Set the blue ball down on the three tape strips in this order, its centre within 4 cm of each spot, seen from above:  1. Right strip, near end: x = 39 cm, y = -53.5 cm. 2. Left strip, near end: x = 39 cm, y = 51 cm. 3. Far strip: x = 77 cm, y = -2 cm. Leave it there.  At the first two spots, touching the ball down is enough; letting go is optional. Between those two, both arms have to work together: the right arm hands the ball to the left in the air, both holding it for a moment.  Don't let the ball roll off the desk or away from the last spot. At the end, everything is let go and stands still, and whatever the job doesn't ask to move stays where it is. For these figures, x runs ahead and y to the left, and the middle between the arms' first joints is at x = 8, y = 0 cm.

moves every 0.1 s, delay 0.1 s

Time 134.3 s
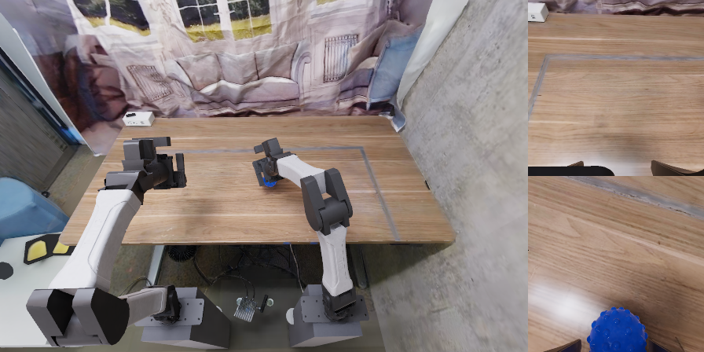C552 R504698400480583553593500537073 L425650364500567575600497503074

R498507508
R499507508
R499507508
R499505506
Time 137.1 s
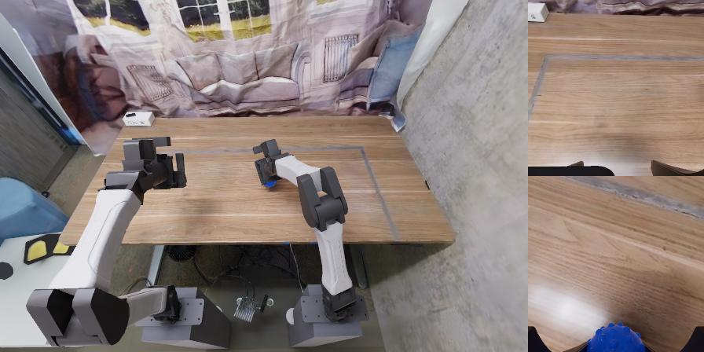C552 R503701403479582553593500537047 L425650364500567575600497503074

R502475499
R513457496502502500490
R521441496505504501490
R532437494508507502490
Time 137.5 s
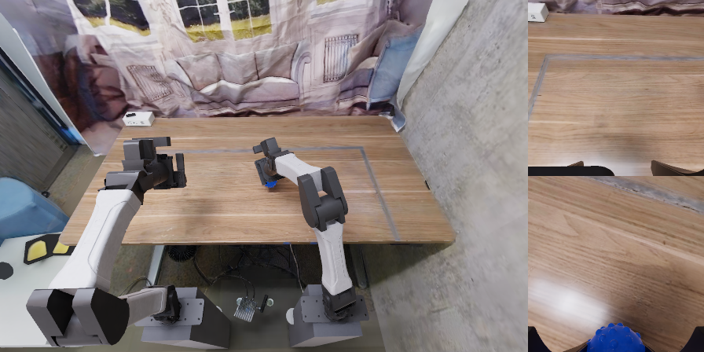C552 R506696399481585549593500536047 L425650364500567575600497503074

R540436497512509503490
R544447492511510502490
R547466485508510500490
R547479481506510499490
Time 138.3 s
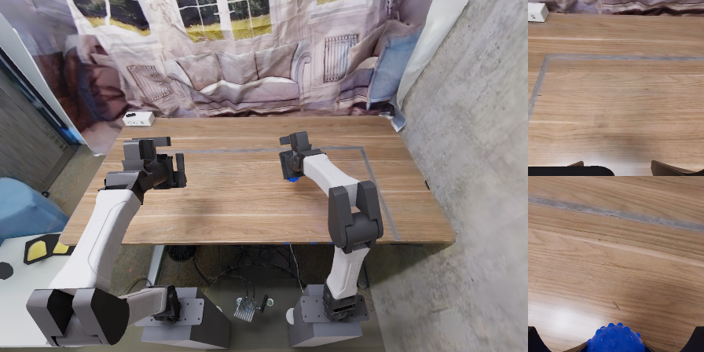C552 R529681394488577563598499520047 L425650364500567575600497503074

R550482480507510498490
R550485479506510498490
R549487479506510498490
R548489479506509499490
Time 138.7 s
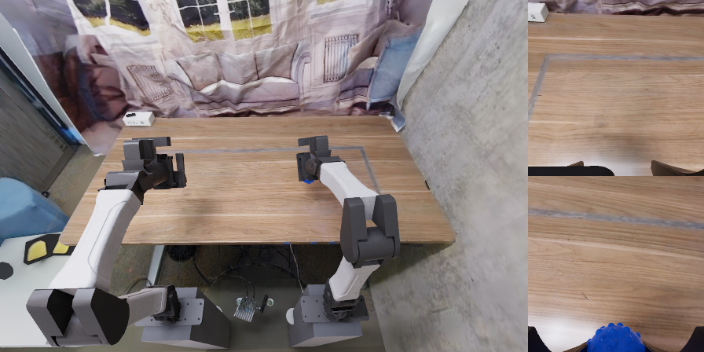C552 R545678390496574568600497509047 L425650364500567575600497503074

R546490479506508499490
R545490478506508499490
R544491478506507499490
R543492477507507499490
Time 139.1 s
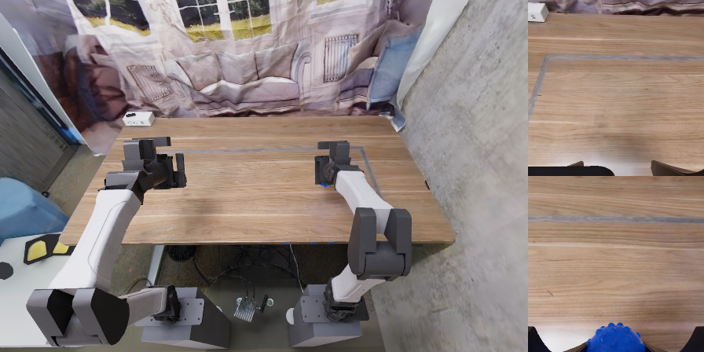C552 R560677385504570571600496498047 L425650364500567575600497503074

R542493477506507499490
R541495477506507500490
R540496478506507500490
R539497477506507500490
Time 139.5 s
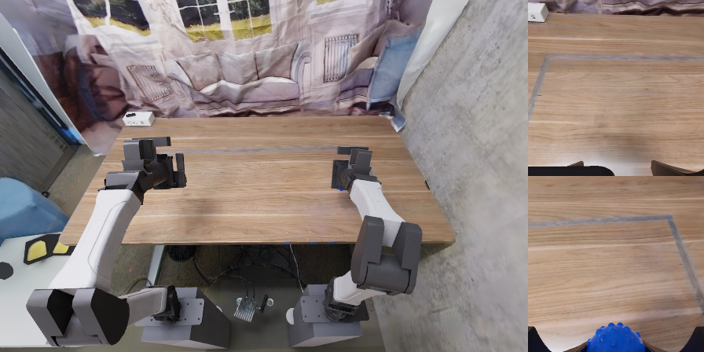C552 R575676380511566575599497488047 L425650364500567575600497503074

R538498477505506499490
R538498477505506499490
R538498478506506499490
R537500478506506499490
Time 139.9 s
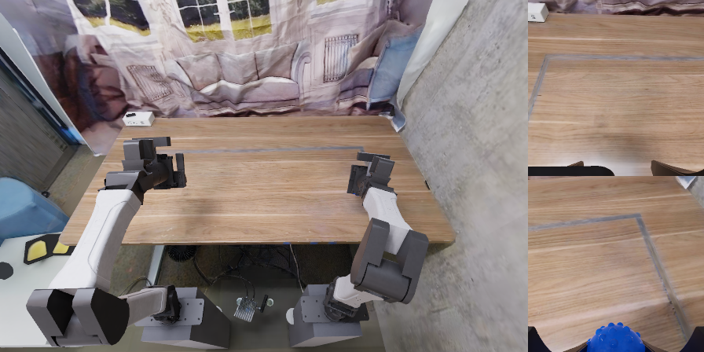C552 R590677375519562576598497478047 L425650364500567575600497503074

R536502477506506500490
R535503477505506500490
R534508478505506500490
R533512480504506500490
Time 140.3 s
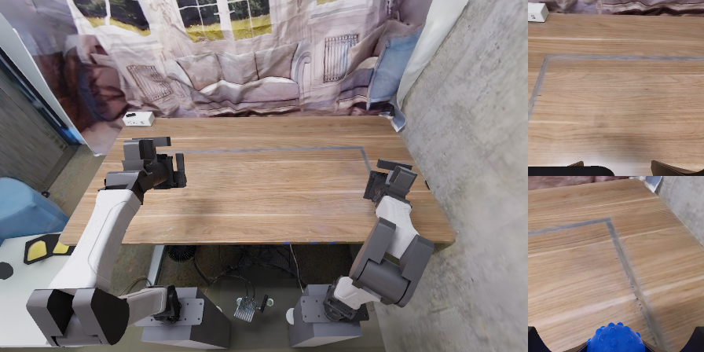C552 R604677370527555579595498469047 L425650364500567575600497503074

R531520479503506501490
R527532479501506502490
R523539480500505503490
R519542481500505503490
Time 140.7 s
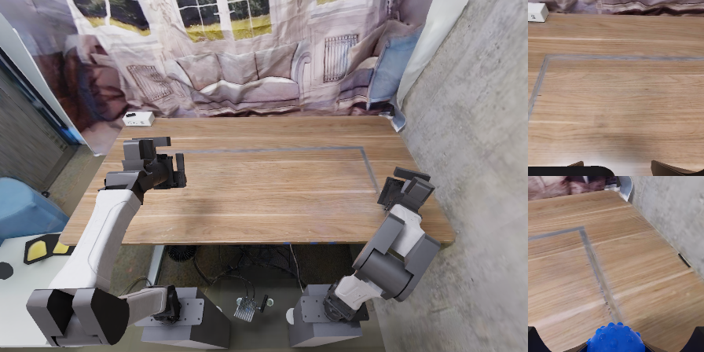C552 R617682367534550580592498462047 L425650364500567575600497503074

R511543484499503503490
R503540486498501503490
R497537488498500503490
R496530489498500503490
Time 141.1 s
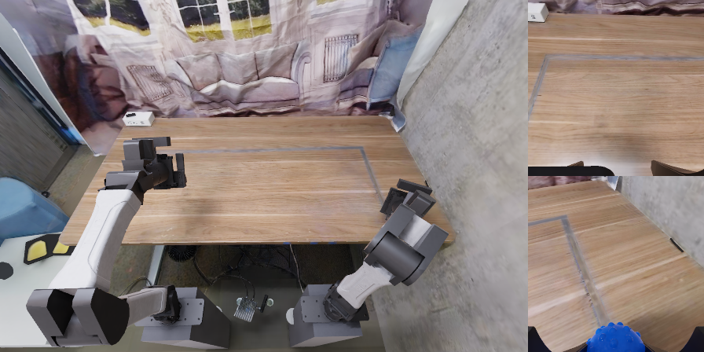C552 R621694365535550579591500459047 L425650364500567575600497503074

R497525489
R497519490
R497517490
R496516490
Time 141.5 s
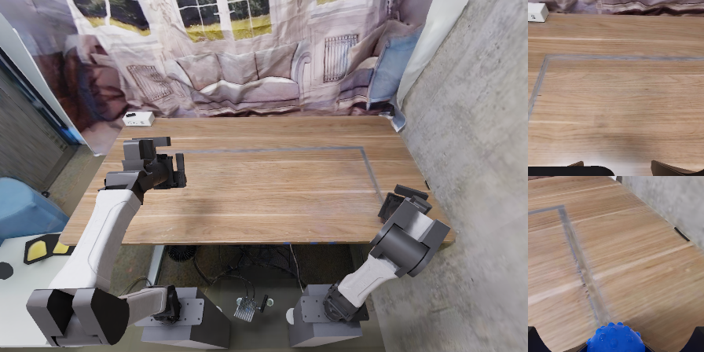C552 R621699365535551579592500460047 L425650364500567575600497503074

R496516490
R495516489
R495519488498501502490
R494521487497501502490
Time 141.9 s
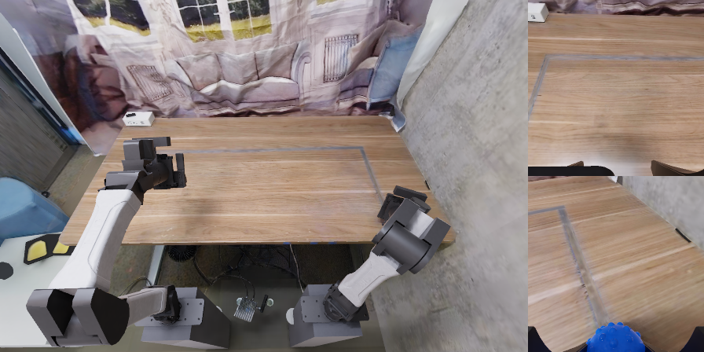C552 R622700365535548581592500460047 L425650364500567575600497503074

R493520486496502503490
R493520485495502504490
R493519485495502504490
R493518485495502504490
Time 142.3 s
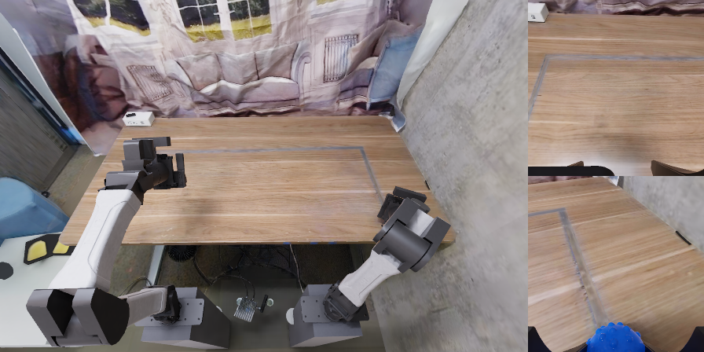C552 R622701366535547581592499461047 L425650364500567575600497503074

R493518485495502504490
R493518485495502504490
R493518485495502504490
R493518485495502504490
R493518485495502504490
R493517486495502504490
R493516487495501504490
R493516488495502504490
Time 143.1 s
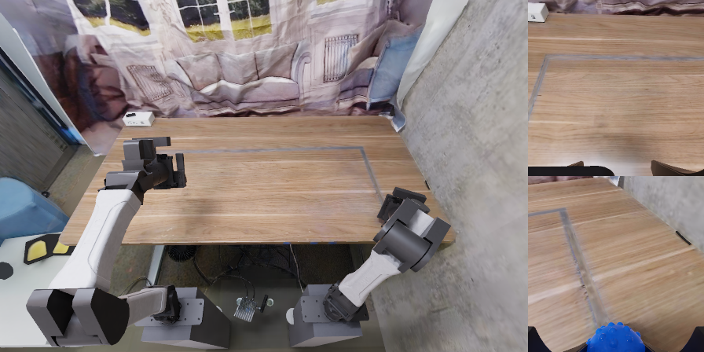C552 R622701366535546581592499461047 L425650364500567575600497503074

R491504488495501504490 L504502500502504500500
R489491488495501504490 L507504500505508501500
R483477490496497507490 L511508499506512501500
R479468496498493508490 L515515496505515501500
R479457504501490508490 L517517496504517502500
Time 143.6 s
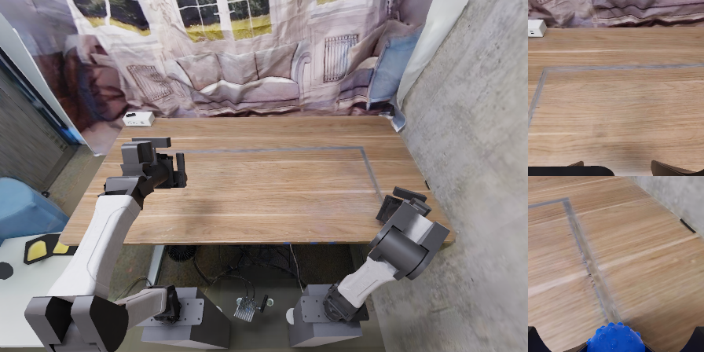C552 R615700359526560576593507463047 L427649366506558581600498494074

R488456511506491503490 L514516495501514501500
R488447519510489500490 L514515495502514501500
R484439522511488499490 L516514497504515501500
R478431524512486500490 L518516496505517501500
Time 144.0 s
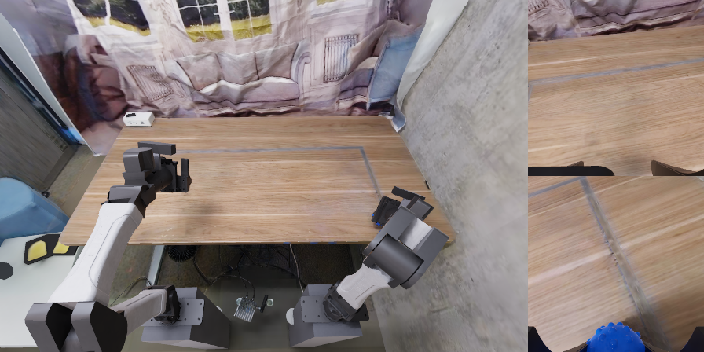C552 R606697357512566575593519469047 L430651366515553584598501482074

R488436525513488497490 L514515496503514501500
R481440526513487498490 L515515495503515501500
R473445523511486500490 L516514496504516501500
R464444523511484502490 L517515496505517502500
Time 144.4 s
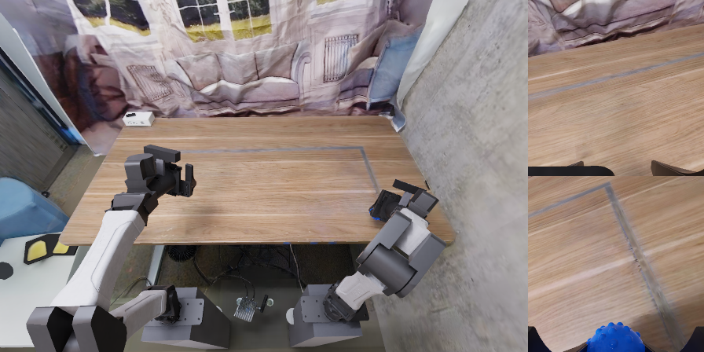C552 R600690359501565576594526477047 L434652367524548584595504470074

R476446524513487499490 L513514495502513501500
R475447523513488499490 L513515495502513501500
R469449521512487501490 L514514496504515501500
R460448520511485503490 L516515496506517502500
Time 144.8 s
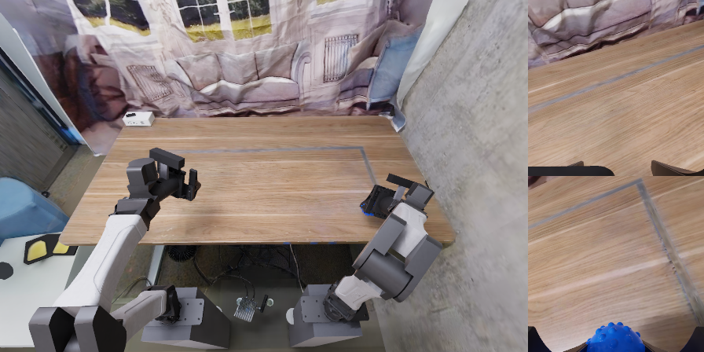C552 R590685361487564576594533488047 L438654367534542584591507459074

R471451520512488501490 L512515495503513501500
R470451520512489502490 L512514494503513501500
R466453519511488504490 L513513496505514501500
R457452519511487506490 L514515496506516502500
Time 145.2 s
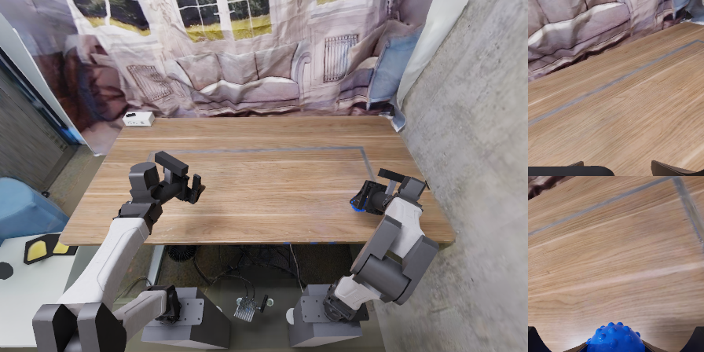C552 R579681363474562574592540499047 L442655367545537582585512448074

R468454518512490504490 L511515494502513501500
R466455516511490505490 L511516494502513501500
R462456515510489506490 L513516496504514501500
R454456516510487507490 L515520497504516502500
